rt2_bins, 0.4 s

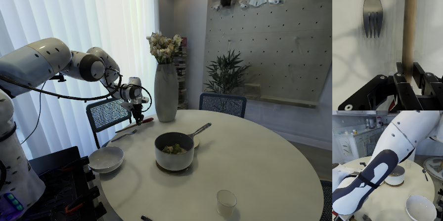R 620 415 33, -1 1 -100, -10 99 1, 17. Camera 188 -584 584, 52 76 -39, 82 -57 -2

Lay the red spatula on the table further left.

0 128 128 128 129 128 128 245
